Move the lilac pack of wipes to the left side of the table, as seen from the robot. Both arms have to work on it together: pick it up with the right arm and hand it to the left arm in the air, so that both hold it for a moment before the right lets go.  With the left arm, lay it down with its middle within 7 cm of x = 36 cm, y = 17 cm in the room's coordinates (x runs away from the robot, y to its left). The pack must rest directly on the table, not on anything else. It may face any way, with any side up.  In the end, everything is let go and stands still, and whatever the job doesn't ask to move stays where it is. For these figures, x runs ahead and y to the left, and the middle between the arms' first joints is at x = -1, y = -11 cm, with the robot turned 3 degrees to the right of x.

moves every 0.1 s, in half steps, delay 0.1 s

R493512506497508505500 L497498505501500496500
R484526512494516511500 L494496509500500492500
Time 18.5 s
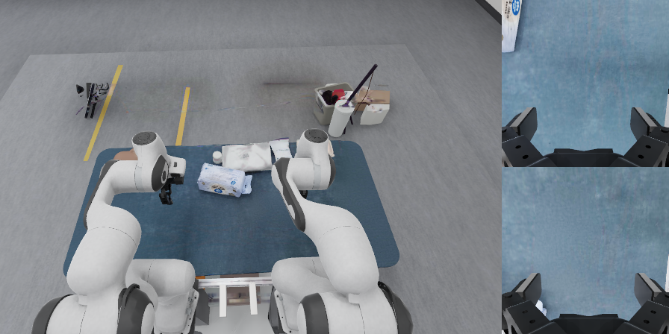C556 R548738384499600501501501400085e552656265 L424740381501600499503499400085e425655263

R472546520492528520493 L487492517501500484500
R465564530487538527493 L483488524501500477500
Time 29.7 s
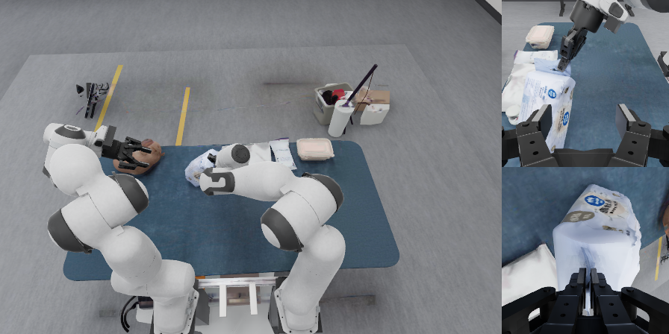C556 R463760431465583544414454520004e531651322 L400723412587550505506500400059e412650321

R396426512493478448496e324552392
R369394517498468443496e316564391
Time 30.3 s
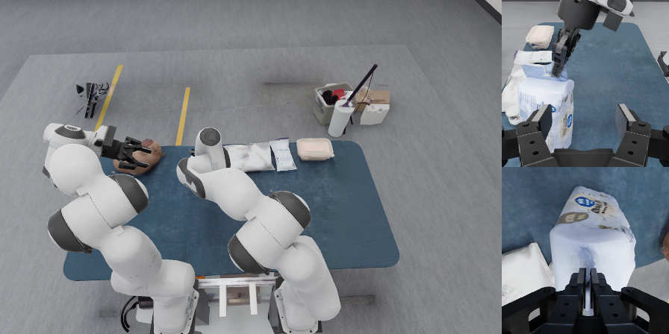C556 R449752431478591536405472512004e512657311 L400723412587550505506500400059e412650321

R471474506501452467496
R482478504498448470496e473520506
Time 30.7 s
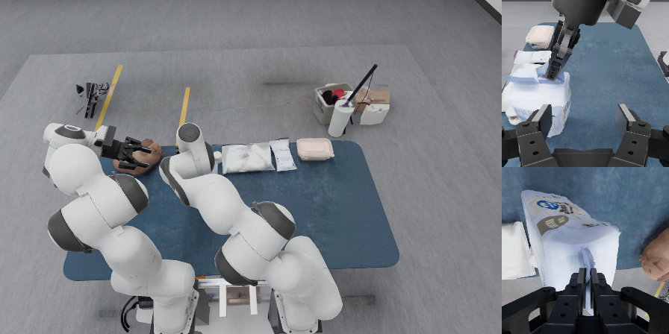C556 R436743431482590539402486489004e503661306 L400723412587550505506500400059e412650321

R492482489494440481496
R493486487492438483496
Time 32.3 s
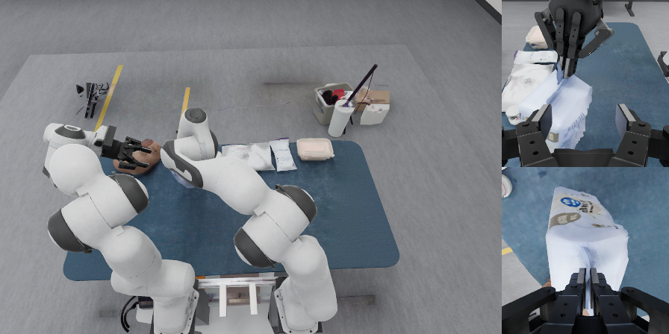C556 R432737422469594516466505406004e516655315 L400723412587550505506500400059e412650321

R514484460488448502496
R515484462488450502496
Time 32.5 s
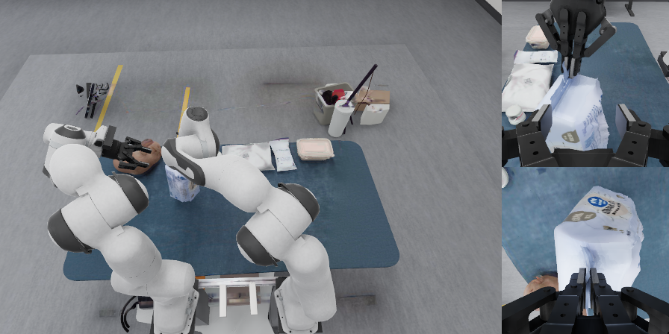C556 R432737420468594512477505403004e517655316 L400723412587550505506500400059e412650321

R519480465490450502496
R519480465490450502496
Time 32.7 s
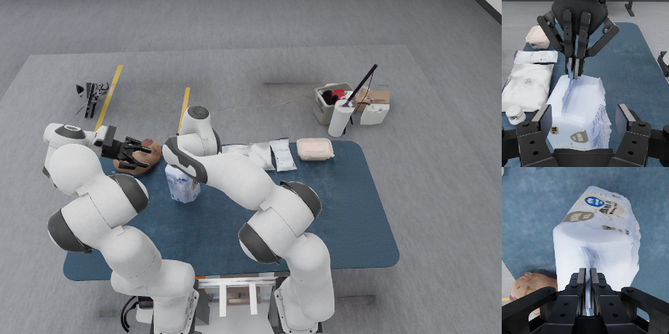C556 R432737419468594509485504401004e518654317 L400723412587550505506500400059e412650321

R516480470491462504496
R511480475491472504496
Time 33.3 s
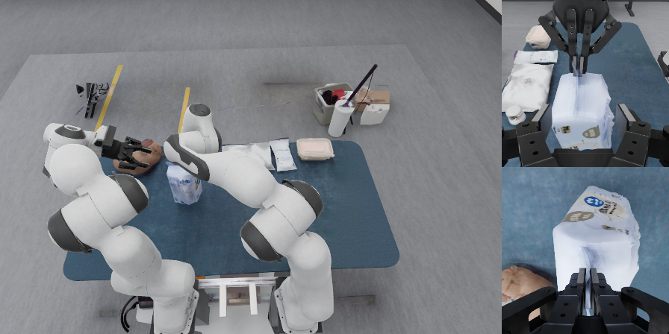C556 R433737417468595504501504400004e520654318 L400723412587550505506500400059e412650321

R509482484491490504496
R508488488493492504496
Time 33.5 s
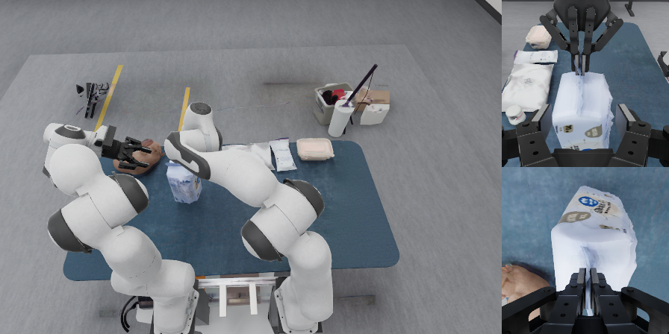C556 R433736416467594501503502400004e521654318 L400723412587550505506500400059e412650321

R504494489496496501496
R500502492
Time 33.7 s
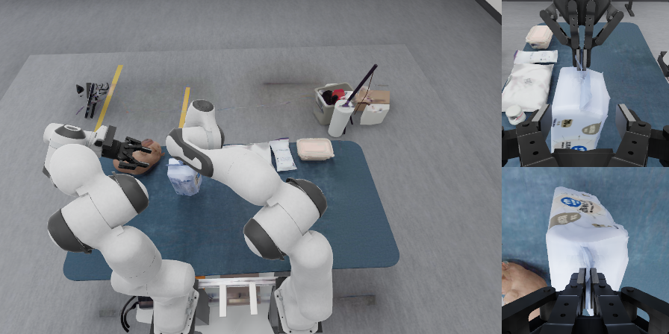C556 R434734415466594499505501400004e522653319 L400723412587550505506500400059e412650321

R499506494
R499508496
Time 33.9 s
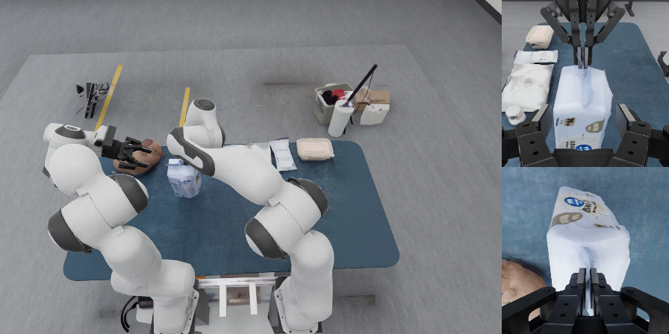C556 R434734415465594498506500400004e523653319 L400723412587550505506500400059e412650321

R500508500
R503508504
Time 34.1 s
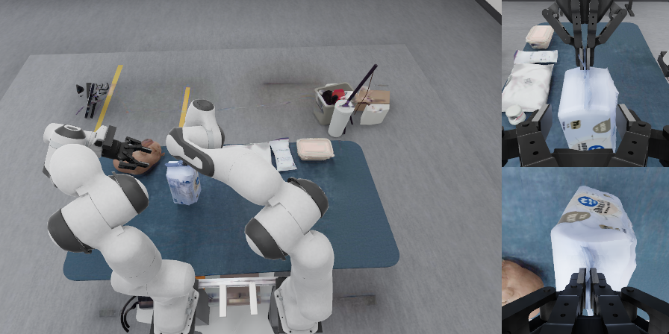C556 R434734414466594497507500400004e522653319 L400723412587550505506500400059e412650321

R503508504
R503506504
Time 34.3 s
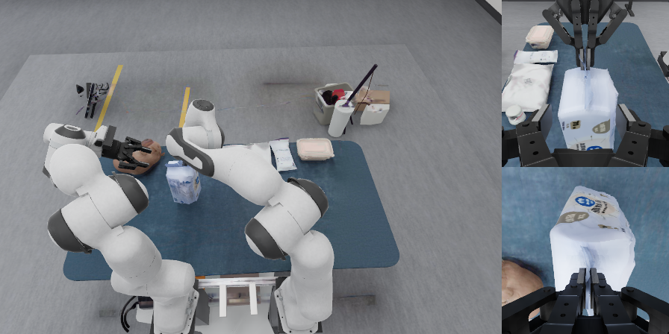C556 R434734414466594497507500400004e522653319 L400723412587550505506500400059e412650321

R503504505
R501502506
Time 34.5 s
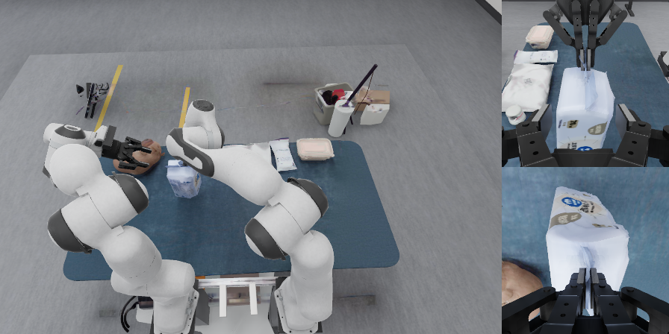C556 R434735414466594497507499400004e522653319 L400723412587550505506500400059e412650321

R501502506
R501500504
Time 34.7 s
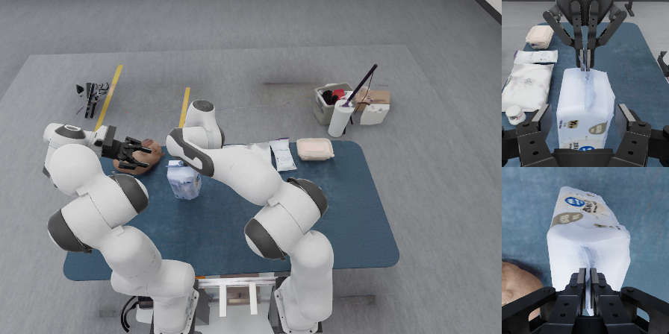C556 R434735414466594497507499400004e522653319 L400723412587550505506500400059e412650321

hold
hold
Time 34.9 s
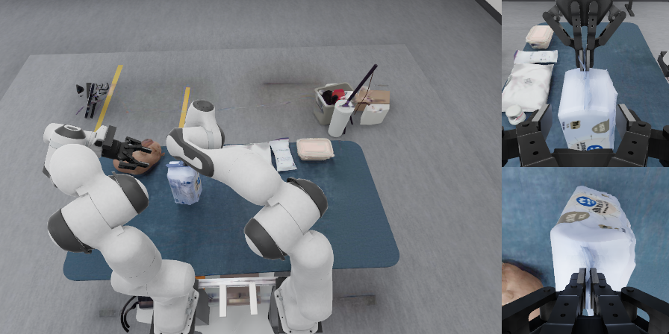C556 R435735414466594497506499400004e522653319 L400723412587550505506500400059e412650321

hold
hold
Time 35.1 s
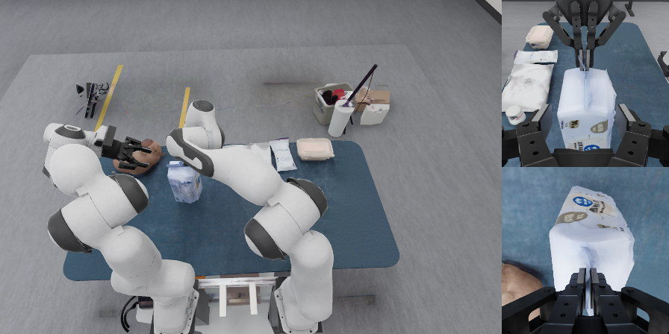C556 R435735414467594498506499400004e522653319 L400723412587550505506500400059e412650321

hold
hold
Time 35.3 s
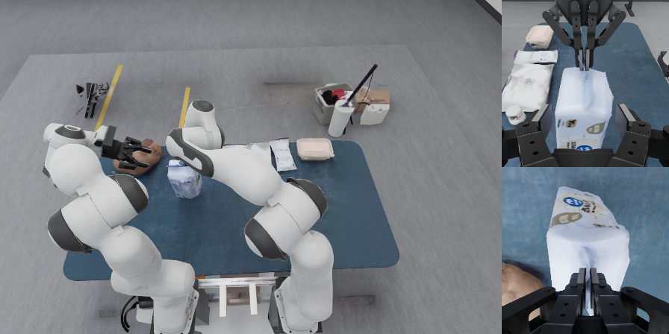C556 R435735414467594498506500400004e522653319 L400723412587550505506500400059e412650321

hold
hold
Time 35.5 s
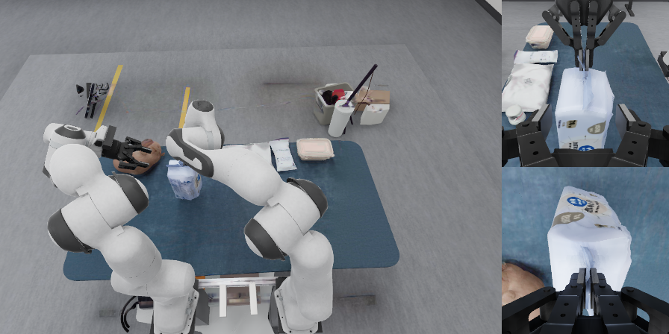C556 R434735415467594498506500400004e522653319 L400723412587550505506500400059e412650321

hold
hold
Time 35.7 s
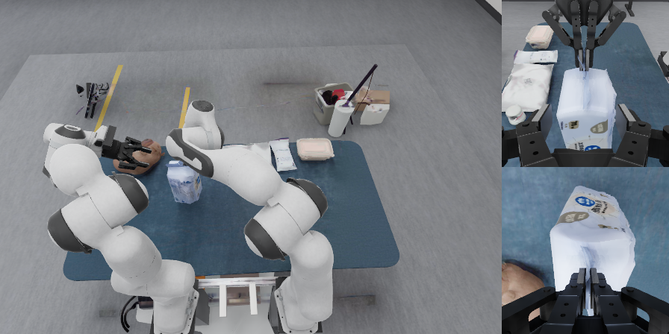C556 R434735414467594498506500400004e522653319 L400723412587550505506500400059e412650321

hold
hold
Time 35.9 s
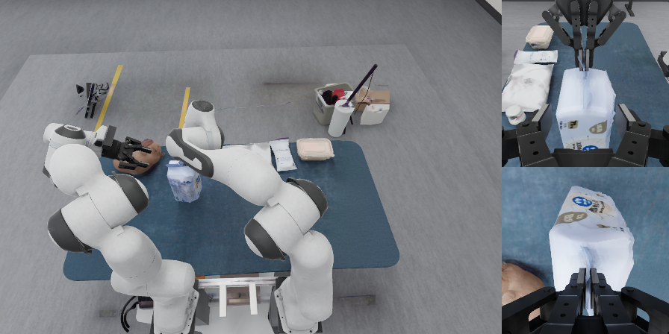C556 R434735415467594498506500400004e522653319 L400723412587550505506500400059e412650321

hold
hold
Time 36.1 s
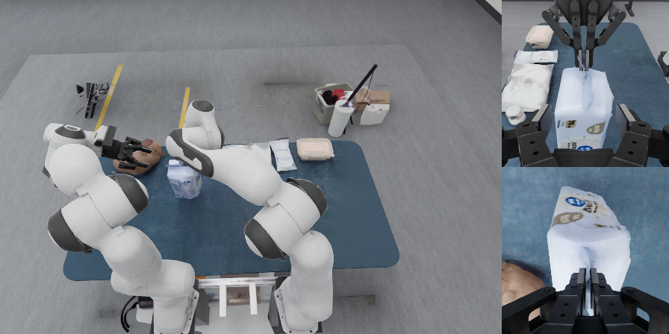C556 R434735415467594498506500400004e522653319 L400723412587550505506500400059e412650321

hold
hold
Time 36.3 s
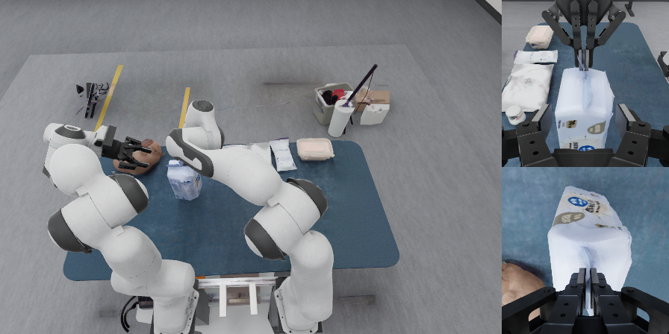C556 R434735415467594498506500400004e522653319 L400723412587550505506500400059e412650321

hold
hold
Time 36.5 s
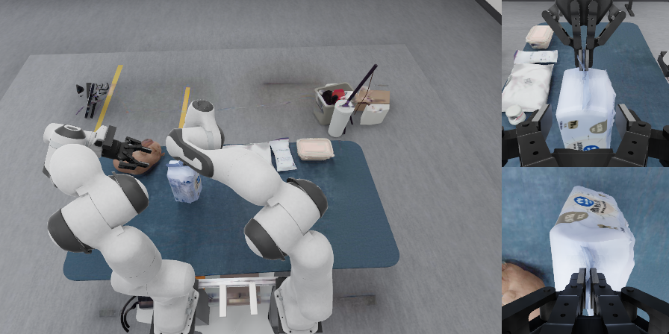C556 R434735415467594498506500400004e522653319 L400723412587550505506500400059e412650321

hold
hold
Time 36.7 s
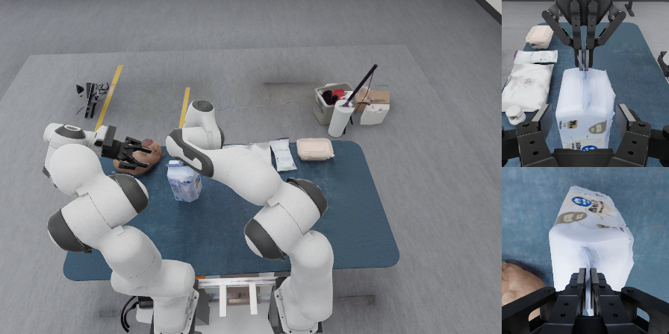C556 R434735415467594498506500400004e522653319 L400723412587550505506500400059e412650321

hold
hold
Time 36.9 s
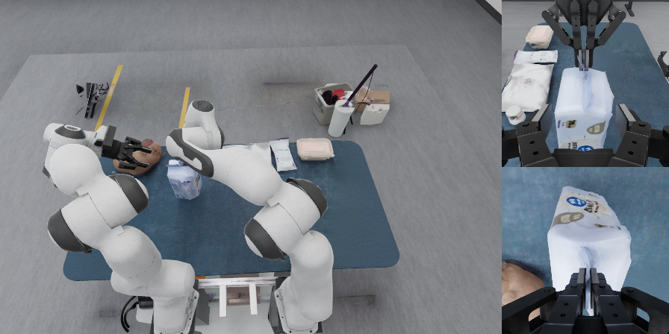C556 R434735415467594498506500400004e522653319 L400723412587550505506500400059e412650321

hold
hold
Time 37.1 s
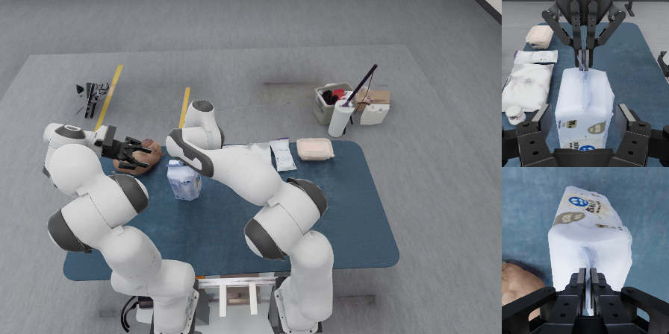C556 R434735415467594498506500400004e522653319 L400723412587550505506500400059e412650321

hold
hold
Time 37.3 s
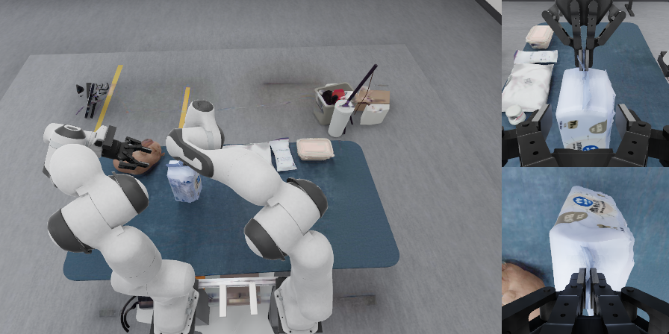C556 R434735415467594498506500400004e522653319 L400723412587550505506500400059e412650321

hold
hold
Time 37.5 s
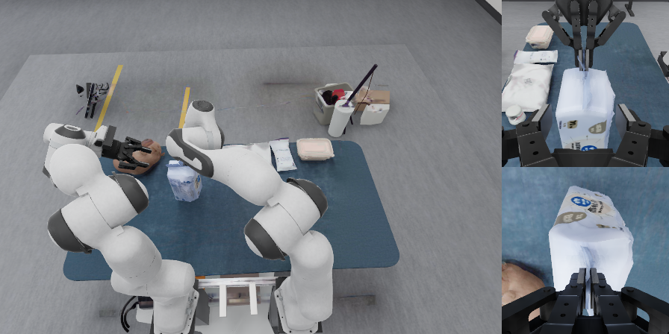C556 R434735415467594498506500400004e522653319 L400723412587550505506500400059e412650321

hold
hold
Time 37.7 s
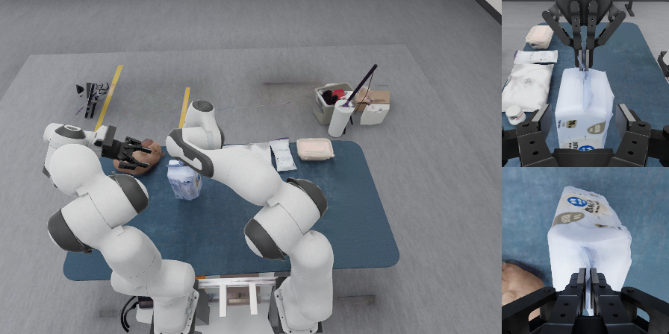C556 R434735415467594498506500400004e522653319 L400723412587550505506500400059e412650321

hold
hold
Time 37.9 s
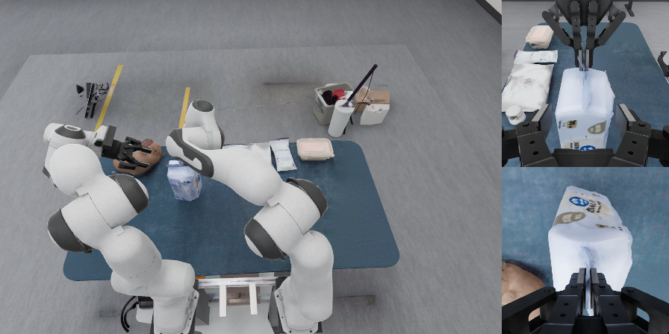C556 R434735415467594498506500400004e522653319 L400723412587550505506500400059e412650321

hold
hold
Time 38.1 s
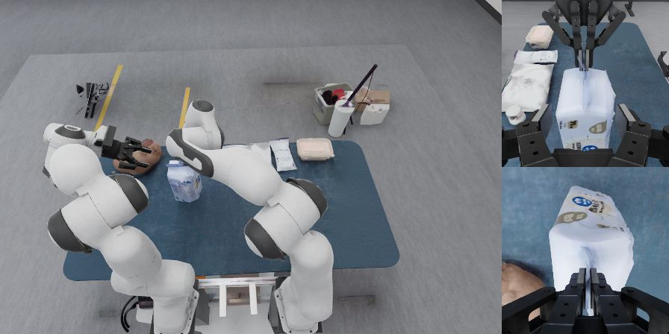C556 R434735415467594498506500400004e522653319 L400723412587550505506500400059e412650321

hold
hold
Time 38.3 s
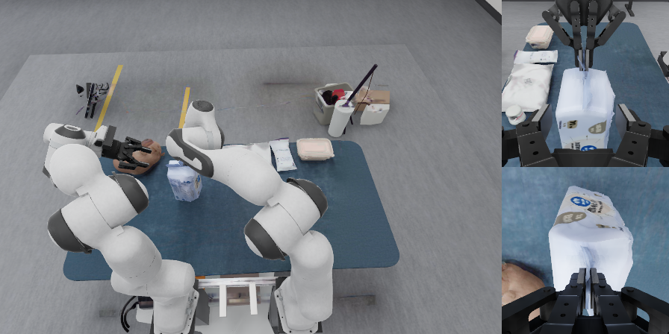C556 R434735415467594498506500400004e522653319 L400723412587550505506500400059e412650321

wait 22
L520512500
L539524500
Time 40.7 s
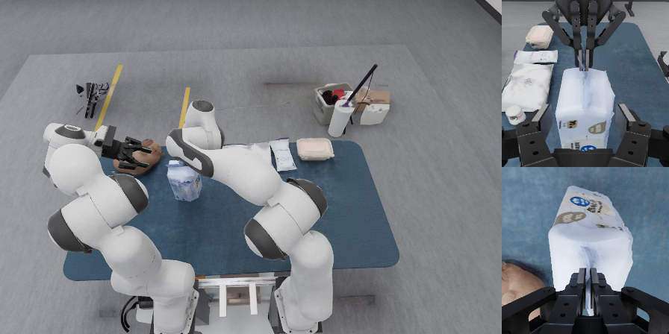C556 R434735415467594498506500400004e522653319 L400723412587550505506500400059e412650321

L562538501500500500479
L578546500500500500479
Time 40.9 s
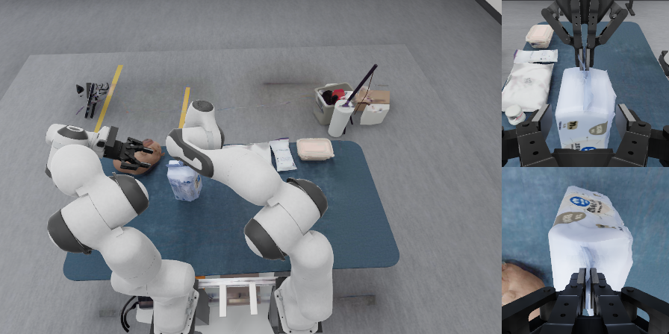C556 R434735415467594498506500400004e522653319 L403725412586550505506500400057e413650320

L565536499500500500483
L561530497500498498493
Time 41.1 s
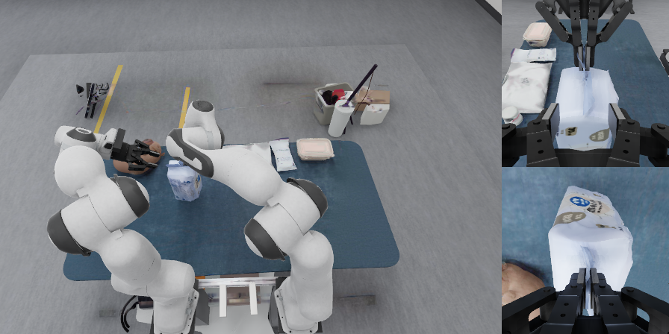C556 R434735415467594498506500400004e522653319 L408729413586551504505500400042e413650319

L551522500
L545520501
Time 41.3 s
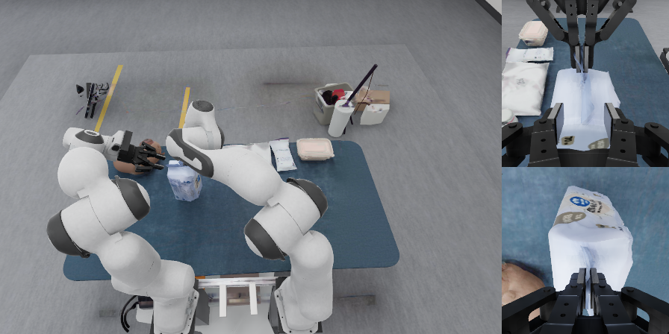C556 R434735415467594498506500400004e522653319 L412731412586551503504500400038e414649318

L542516504
L534510505
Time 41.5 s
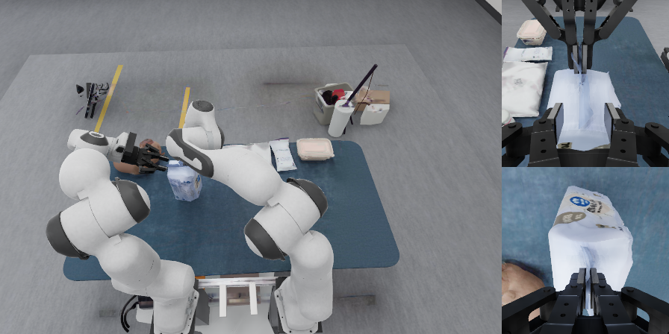C556 R434735415467594498506500400004e522653319 L415733412586552503504500400039e414649317

L528506506
L524504507
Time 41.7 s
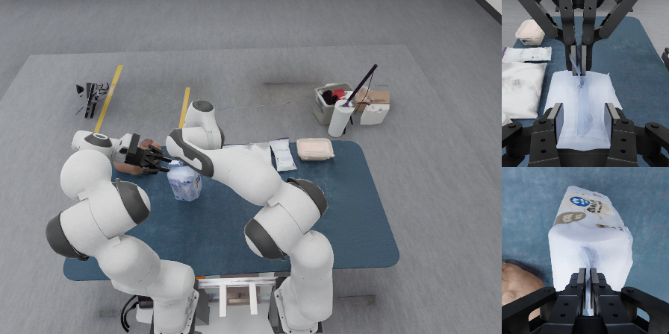C556 R434735415466594498506500400004e522653319 L418735412586552503504500400039e414649316

L522504508
L522504508
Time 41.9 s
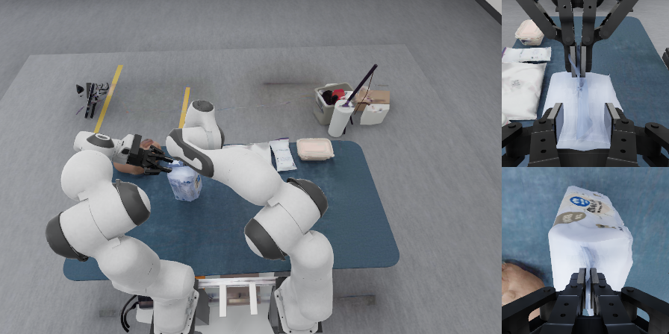C556 R434735414466594498506500400004e522653319 L419735412586552503504500400039e414649315

L518504508
L518502508
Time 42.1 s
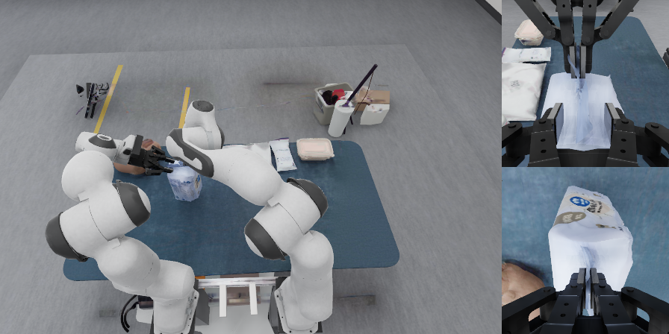C556 R434735414466594498506500400004e522653319 L420736412586551503504500400039e415649315

L516502509
L514500509501496496461
